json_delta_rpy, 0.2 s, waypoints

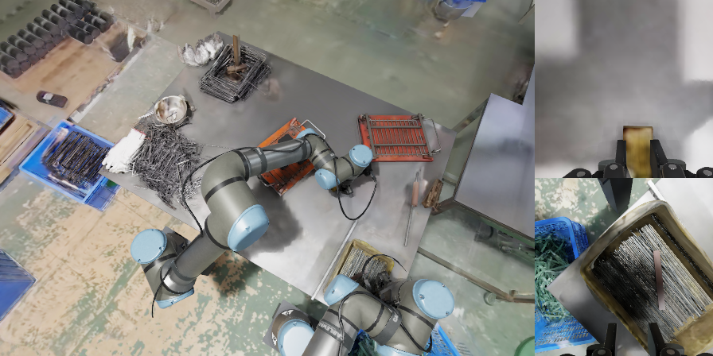R 247 -446 210, 0 0 -100, 66 75 0, 28. L 591 -184 18, 0 0 -100, -56 -83 0, 23. Camera 88 -125 1150, 32 18 -93, 50 -86 0

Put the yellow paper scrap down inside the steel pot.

{"right": {"position": {"x": 0.2, "y": 0.0, "z": 0.1}, "grip": 0.32}, "left": {"position": {"x": -0.8, "y": 3.3, "z": 18.5}, "grip": 0.00}}
